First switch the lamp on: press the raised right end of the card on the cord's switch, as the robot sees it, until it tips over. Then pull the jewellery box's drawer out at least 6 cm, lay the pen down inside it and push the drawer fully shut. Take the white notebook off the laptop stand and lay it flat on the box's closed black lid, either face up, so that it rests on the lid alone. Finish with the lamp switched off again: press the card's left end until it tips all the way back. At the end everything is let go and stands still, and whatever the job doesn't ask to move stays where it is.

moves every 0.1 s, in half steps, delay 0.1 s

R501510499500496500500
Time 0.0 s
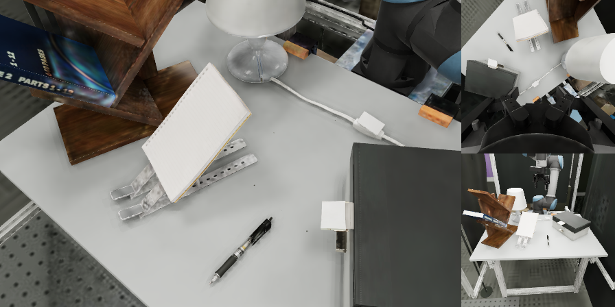C553 R529594391500600500482500598085

R503536497500488500500
R510576496500476500500
R520616495500462500500
R530646497500452500500
R541666500501446499500
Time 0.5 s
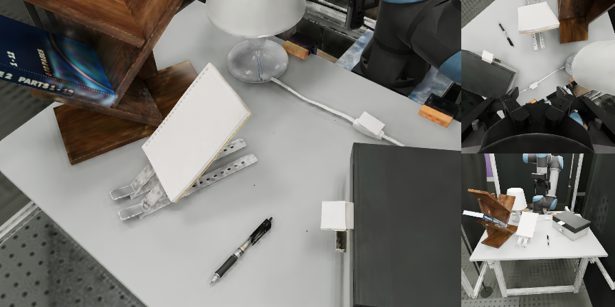C553 R531611390499600500462500592085

R552676506501446499500
R562676514501446499500
R564664520500448500500
R563642521500454500500
R553610519501464499500
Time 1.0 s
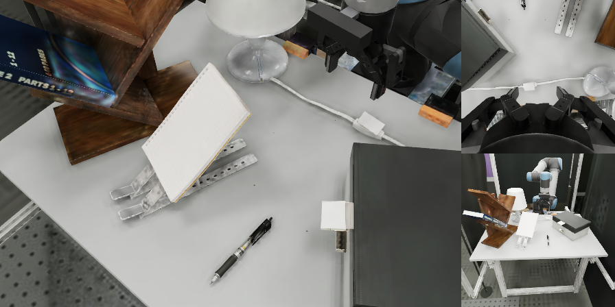C553 R543648392499600500428500569085

R538572514501478499500
R519534509501490499500
R507512505
R504504502
R504504502
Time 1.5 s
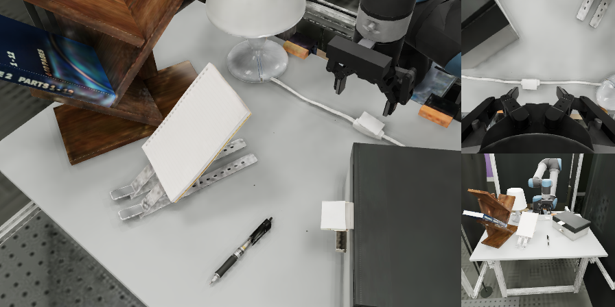C553 R548657394500600500422500562085

R504504502
R503504503
R503502503
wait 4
R500506500500500500460
R500510500500500500460
R499514501500500500460
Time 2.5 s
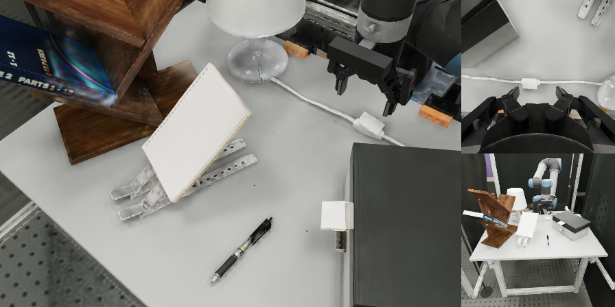C553 R548658394500600500422500562066

R499512501500500500460
R497512500500500500460
R499510499500500500460
R499508499500500500475
R500508500500500500490
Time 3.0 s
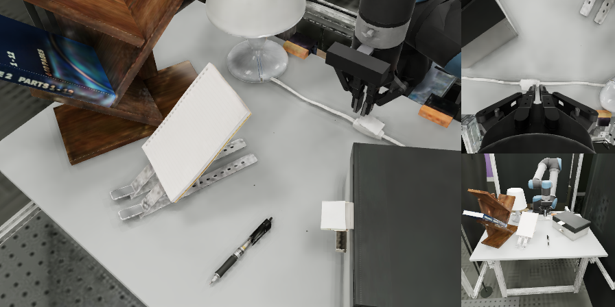C553 R548660394500600500422500562001

R499508499
R500508500
R499506499
R500506500
R497506500
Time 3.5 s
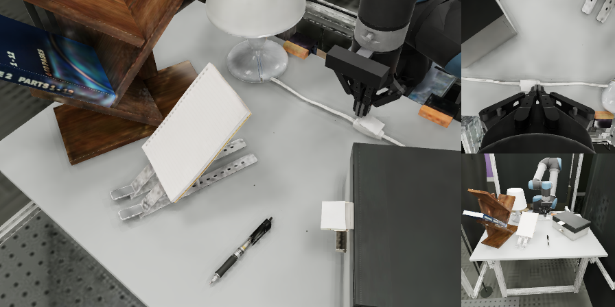C553 R548662394500600500422500562001

R499506501
R497506500
R499506499
R499506499
R500506500
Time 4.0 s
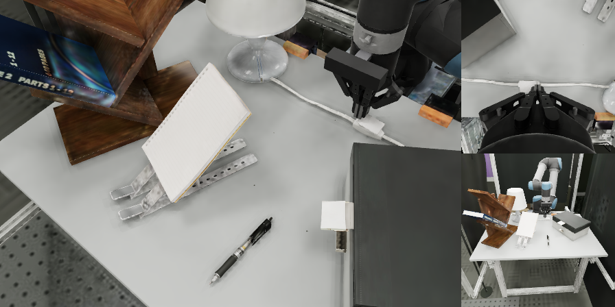C553 R547663394500600500422500562001

R500506500
R500504500
hold
hold
hold
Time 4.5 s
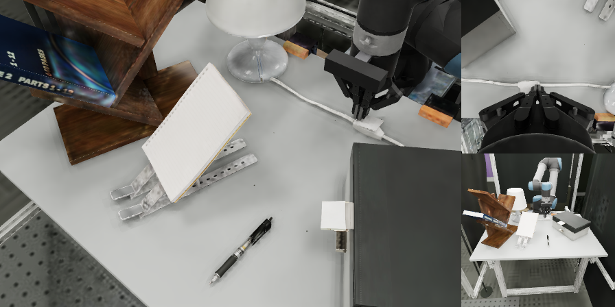C553 R547664394500600500422500562001

R497488500500500500540
R496476501500500500540
R494466503500500500540
R494470503500500500540
R496480501499500501528
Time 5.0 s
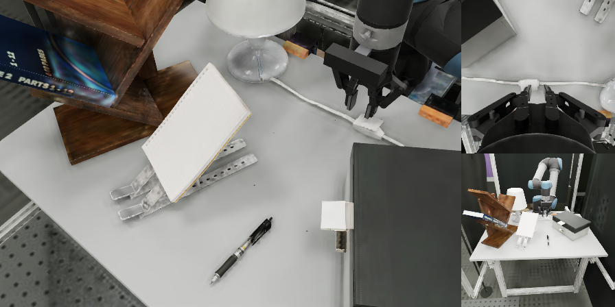C553 R547659395500600501422500562041

R497490500499500501515
R499496499
R497496497
R497496497
R499496499
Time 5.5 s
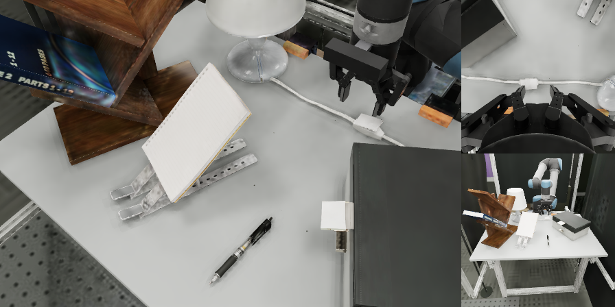C553 R547658395500600500422500562056

hold
R497496497499498499500
R493490490497490497500
R487482480497478494500
R479474468496466493500
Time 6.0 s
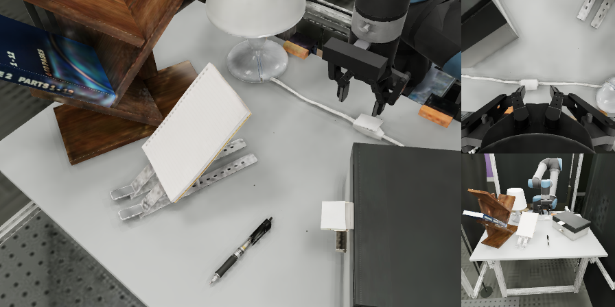C553 R546657393501600499418502558056

R470466459495456491500
R465462453491450490500
R461458449488444490500
R458460446488442490500
R457460445486440491500
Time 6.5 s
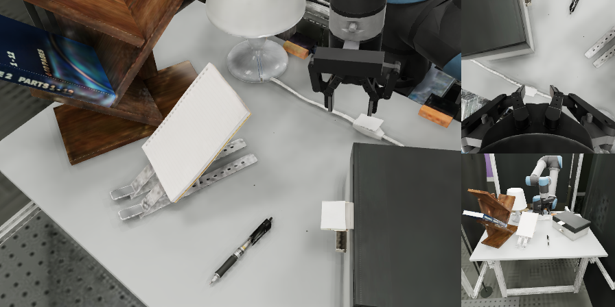C553 R538648383510599494403511521056

R457464445486442491500
R458466449485446492500
R462472453485452492500
R468476462486460494500
R474484469489470497500
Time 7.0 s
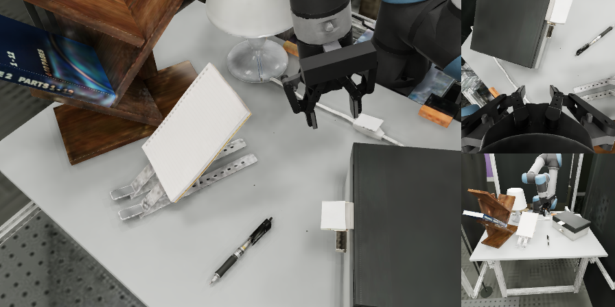C553 R529641371520597489404517479056

R482490481493482498500
R492496491497492500500
R496498498
hold
hold
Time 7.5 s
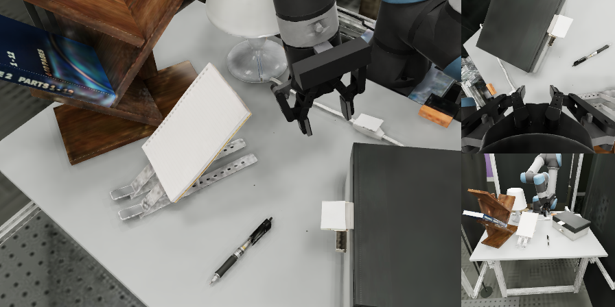C553 R527640369522597488406517470056

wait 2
R499500496499498499500
R498502489497490497500
R495506480496480493500
R493510469493470490500
R490516457491462484500
R489522447487456482500
R488528443484450480500
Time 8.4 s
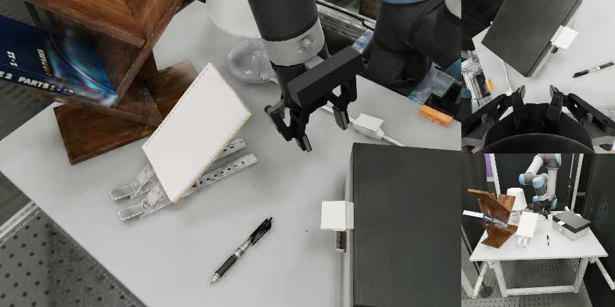C553 R525643362533594489418523448056

R488532437481448479500
R490536433478446476500
R491542432475446476500
R493546433473448476500
R494548435473452476500
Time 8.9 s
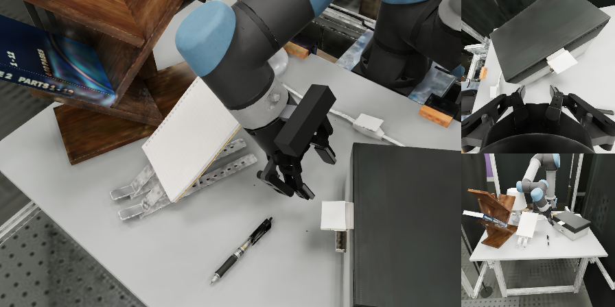C553 R522652347553584491451522416056

R495548439473458476500
R497548443474462481500
R499544452475468482500
R500538459479474486500
R501530469483480488500
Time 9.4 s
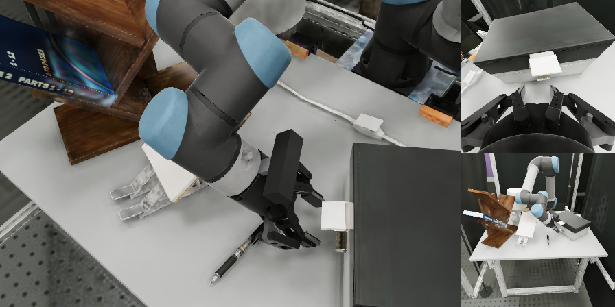C553 R521662335568573492479509403056

R502520482490488493500
R503510492496494496500
R503502497
hold
hold
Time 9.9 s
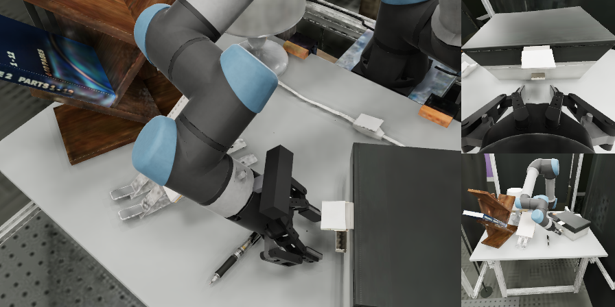C553 R521664333571570493485505401056

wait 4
R514504498
R543508493
R554510491500498500500
R538504494
R513500499
hold
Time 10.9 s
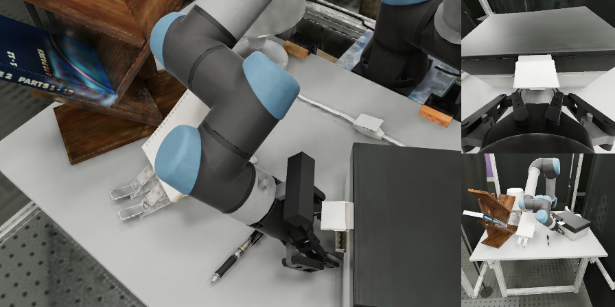C553 R529666331571570494486505401056

hold
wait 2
R500500500500500500460
R500500500500500500460
R500500500500500500460
R500500500500500500463
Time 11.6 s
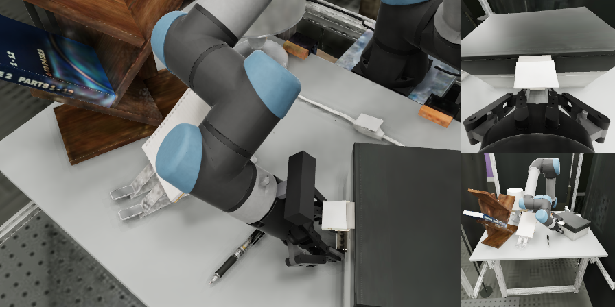C553 R529665331571570494486505401033

R500500500500500500467
R500500500500500500467
R500500500500500500467
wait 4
R489500502502500509490
R474498505502500517490
R466498504503498524490
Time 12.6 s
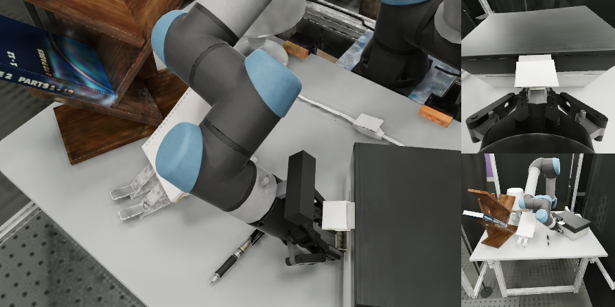C553 R527665332567574494486505401033

R476498503502498517490
R476500503504498519490
R472498505502500520490
R466498504505500526490
R467498506505500523490
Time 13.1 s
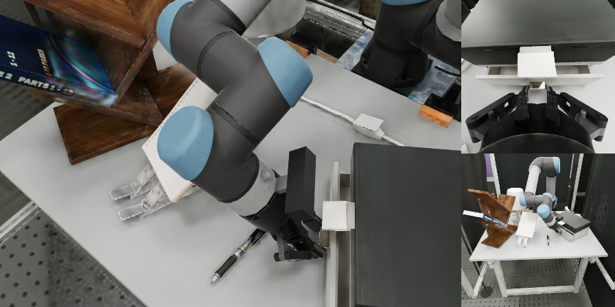C553 R520665333555584496486505401033

R469498504503498521490
R472498505502498517490
R473498503501498516490
R480498502501500513490
R480498502501500510490
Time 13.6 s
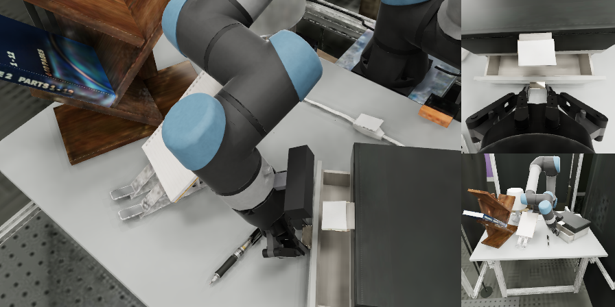C553 R514665333543590499486505401033

R483498502501500507490
R480498502501500507490
R482500501501500507490
R483498502
R483498502501500504490
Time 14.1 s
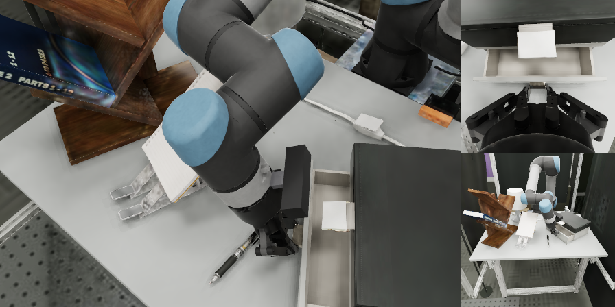C553 R511665334538592500486505401033

R484498501
R484498501500500506490
R484500501
R484500501
R487500501500500503490
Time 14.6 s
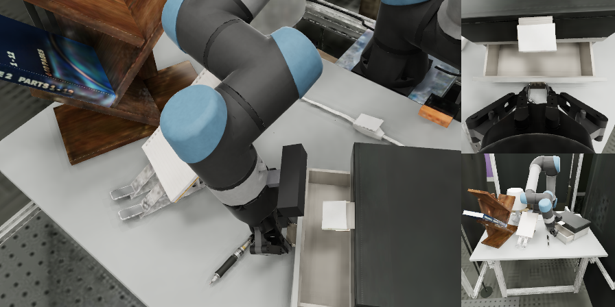C553 R509665334536593500486505401033

R489500500
R489500500
R492498500500500503490
R490498501
R489500500
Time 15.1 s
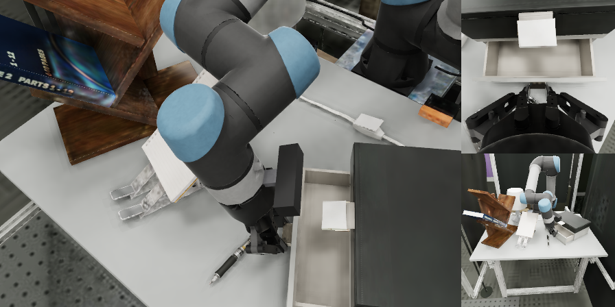C553 R507665335535594500486505401033

R489500500500500503490
R490500498
R490498501
R492498500501500501490
R490498501
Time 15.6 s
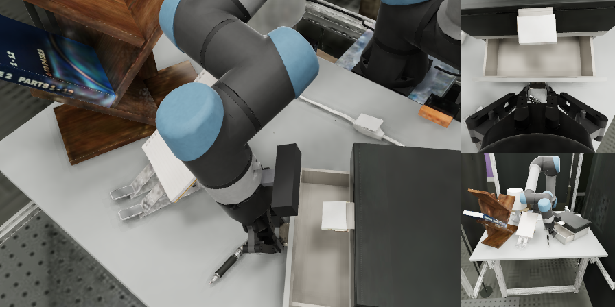C553 R506665335534594500486505401033

R490500498501500504490
R492500500
R494500500
hold
hold
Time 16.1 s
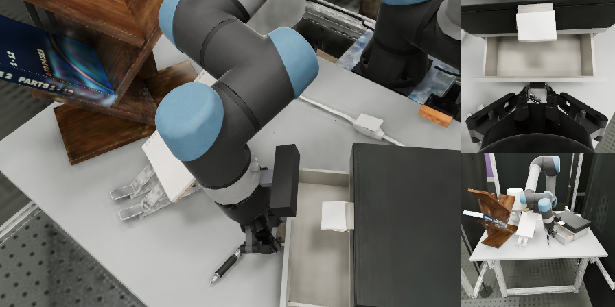C553 R505665335532595500486505401033

R497498500500500500514
R497498500500500500511
R494488500500500500511
R493478501500500500505
R490468501
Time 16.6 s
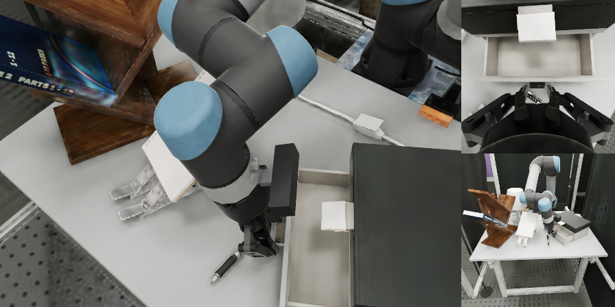C553 R504663335532595501486505401044

R493474501
R494484500
R497494500
hold
hold
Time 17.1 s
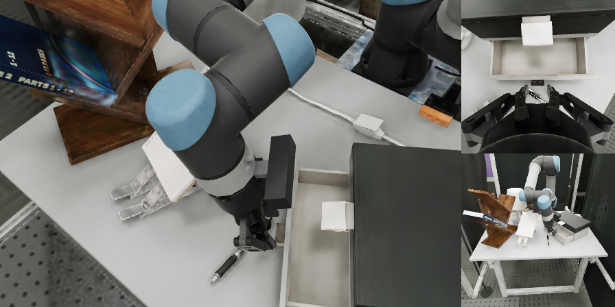C553 R503660335532595501486506401044

R496498498499496501500
R490498495497486503500
R479500489494470505500
R471502483493456507500
R463504477493444510500
R460504474493436510500
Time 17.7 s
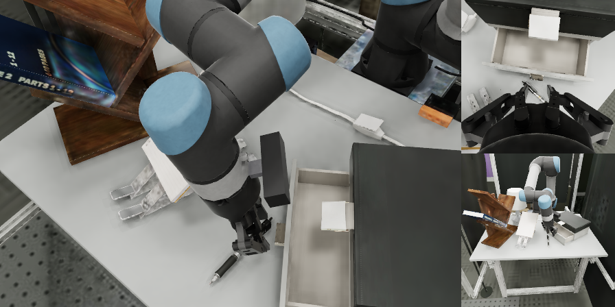C553 R498659332527596504510501400044

R456506473493432510500
R457506471494430508500
R457506471497434508500
R463506472498438507500
R467506476498446504500
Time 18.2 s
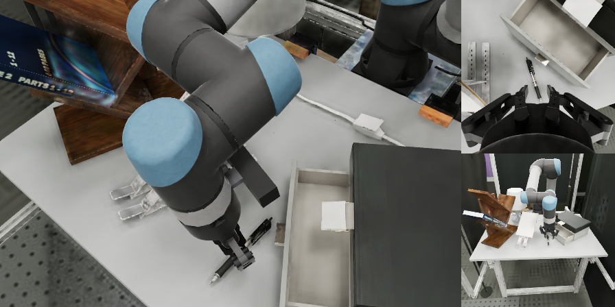C553 R488659326516598511559499419044

R477506481498458504500
R485506487500474503500
R496508493500488500500
R500508497
R503508497
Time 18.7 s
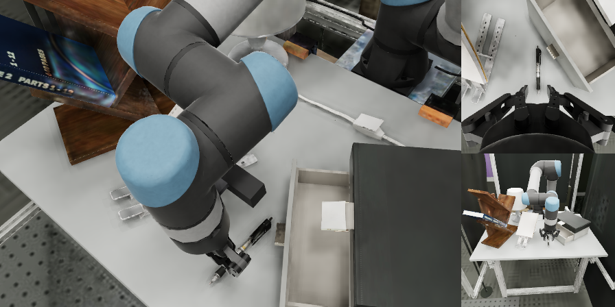C553 R485659324512599512574500432044

R501508499
R501508499
R503504500
hold
hold
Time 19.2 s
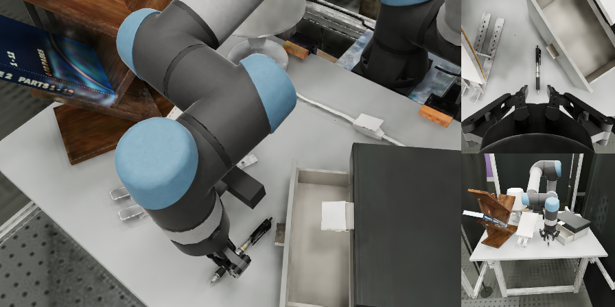C553 R485660324512598513574500433044

hold
R500522500
R497560497
R496574496
R497548497
R500516500
hold
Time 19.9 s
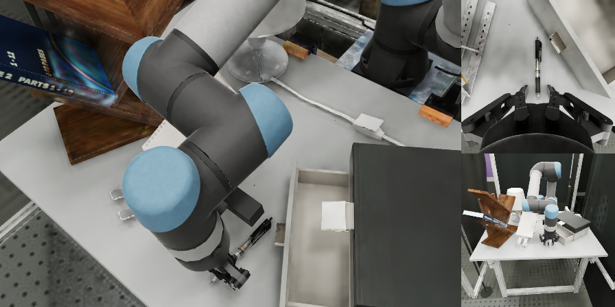C553 R484669323512598513574500433044

hold
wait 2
R500500500500502500460
R500500500500502500460
R500500500500502500460
R500498500500500500475
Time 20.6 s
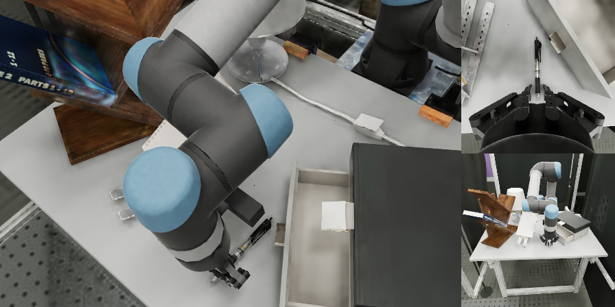C553 R484669323512598513573500432010

R500496500500500500490
R500496500500500500491
R500496500500500500491
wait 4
R497484497
R496474496
R495464494
R497476497
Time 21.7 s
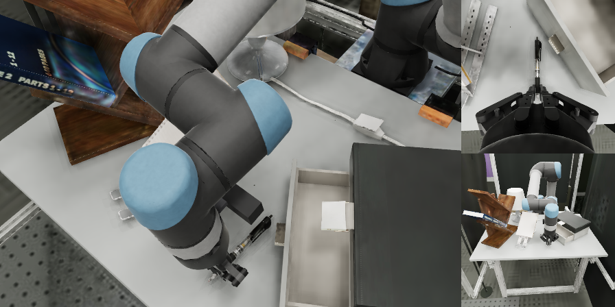C553 R484666323513598513573500432010

R497486497
R499496499
R499496499
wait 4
R504490499497496500491
R516470496494486497491
R533442491489470491491
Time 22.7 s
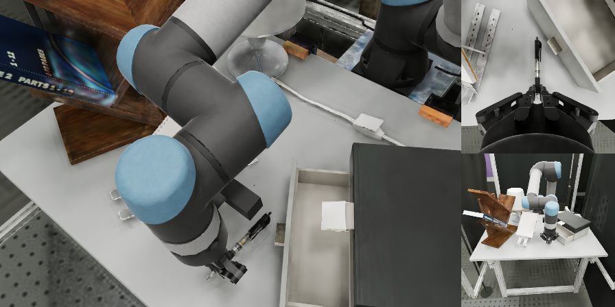C553 R484663323512599512575498434010

R551418488485456487491
R564398487479448484491
R570390490478444482491
R570390493477444484491
R565400494478448488491
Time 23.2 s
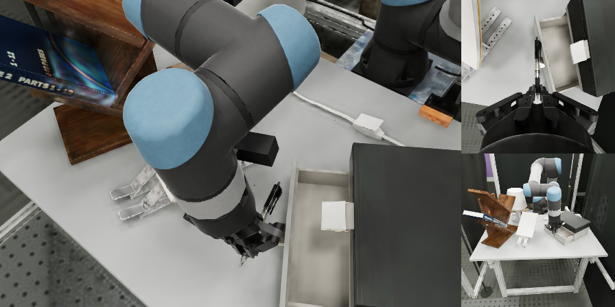C553 R498641320522598504593480469010

R555420498482460492491
R537448499487474495491
R517476501494488497491
R504492499
hold
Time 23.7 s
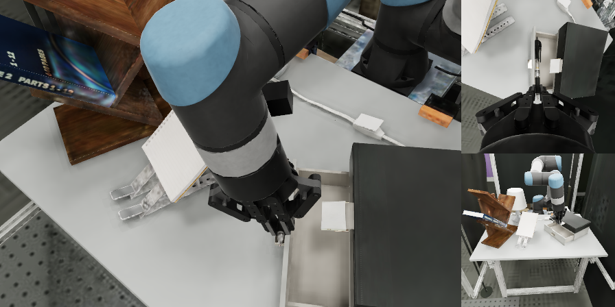C553 R506630320525597499596475490010

hold
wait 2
R506520497
R523564490
R547618486
R567650487
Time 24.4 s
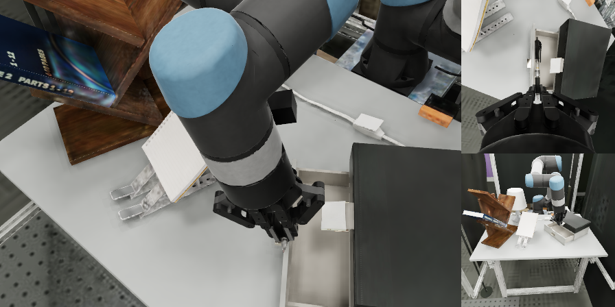C553 R509639319525597499596475490010

R570646496
R554604502
R528554504
R510518502
R503508500
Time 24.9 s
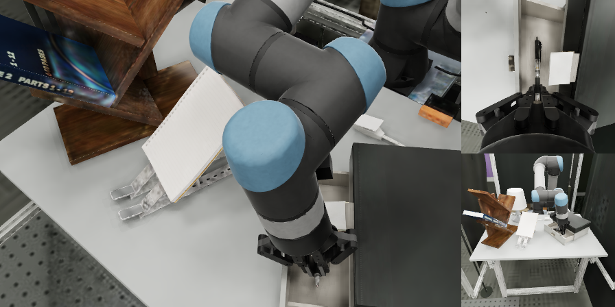C553 R519658318525597499596475490010

R501506501
R501506501
R501506501
R501504501
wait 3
R500500500500500500514
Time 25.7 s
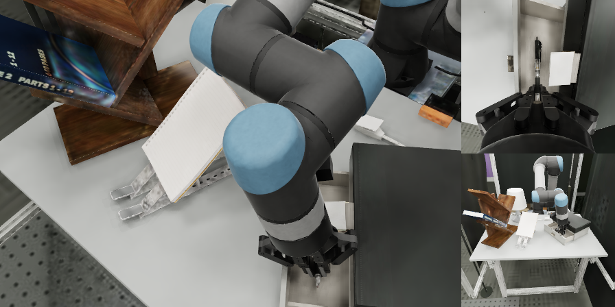C553 R519659318525597500596475490010

R500500500500500500509
R497488500500500500509
R493476501
R490466501
R490462501
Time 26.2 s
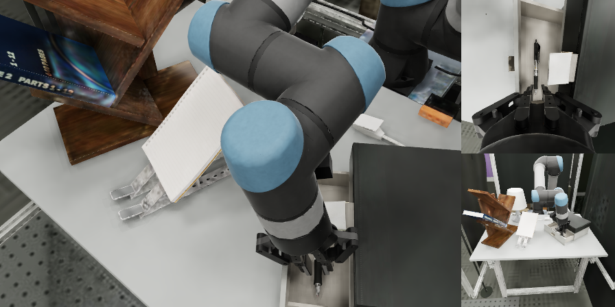C553 R519657318526597500596474490018

R490460501
R489460500
R487458501
R489466500
R493476501
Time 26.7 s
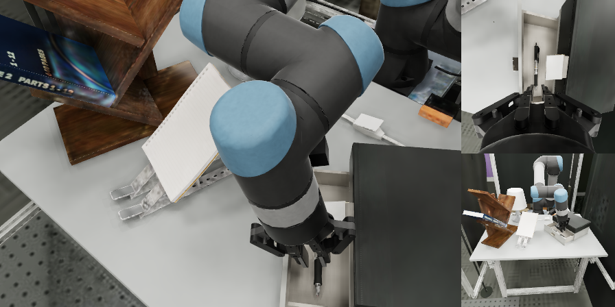C553 R517650319526597500596474490018

R494486500
R496488501
R496490501
R497490500
R497492500
R497494500
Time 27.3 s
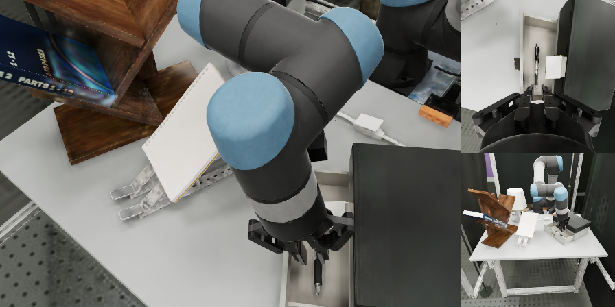C553 R517649319526597500596474490018

R499496501
hold
R456510494501502513500
R376530487501508534500
R343536487501510543500
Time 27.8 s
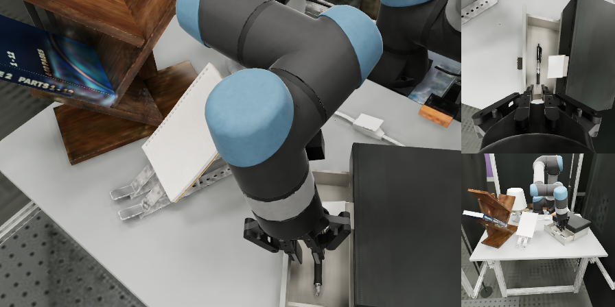C553 R508650318518598500598482489018

R396524493500508530500
R468510497500502508500
R499506499
R501506499
R500506500
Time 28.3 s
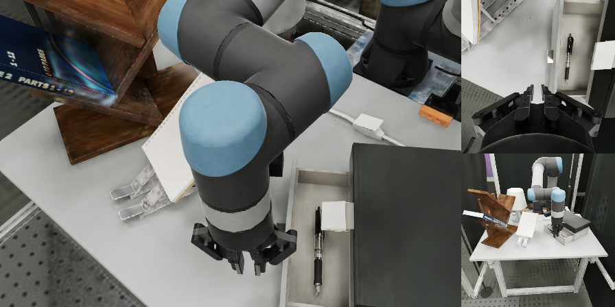C553 R495652317505600499599495486018

R500506500
R500506500
R500504500
hold
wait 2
R506512500500500500522
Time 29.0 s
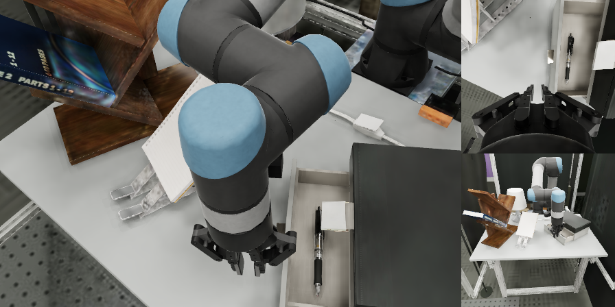C553 R495653317505600499599495486018

R508524500500500497522
R513532499500500497519
R511532498500500497507
R520524498499500490500
R527516497499500484500
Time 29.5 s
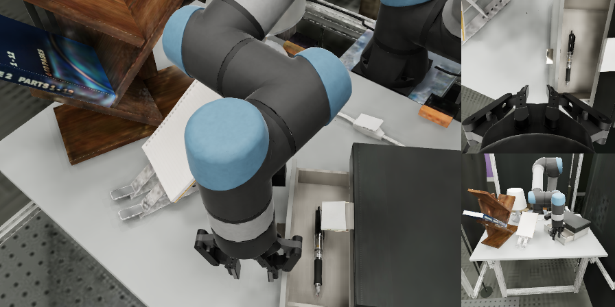C553 R497659317508600499599492486040

R534510496498500480500
R533508494496500481500
R523504495496500487500
R523504495498500486500
R524506497499500484500
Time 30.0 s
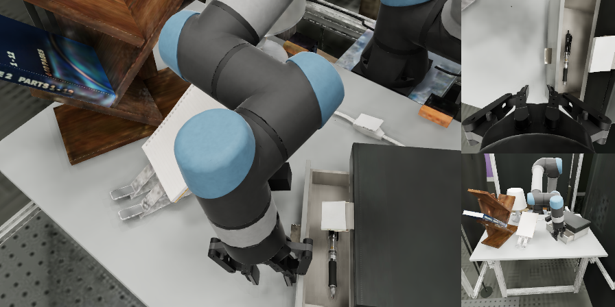C553 R504661316521598497597479486040

R533508494498500480500
R531506496496500481500
R521502497498498489500
R520502498498498489500
R523504498499500487500
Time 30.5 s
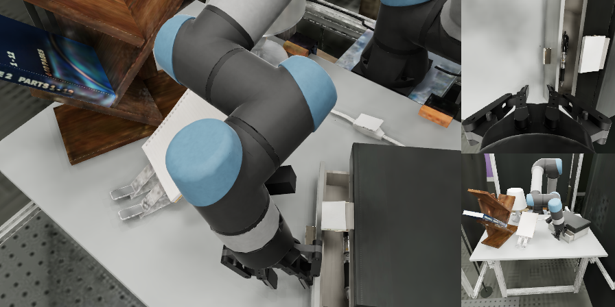C553 R510662315532595496594467487040

R527504497498500483500
R524504497498500486500
R520502495498500489500
R519502496499500490500
R517502498499500490500
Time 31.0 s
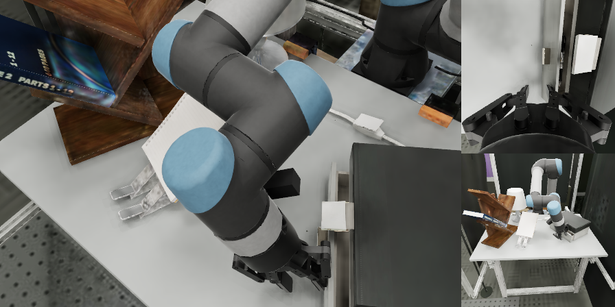C553 R515663314542590494589457487040

R514500498499500493500
R513500496499500493500
R513500499
R514500498500500494500
R511500498
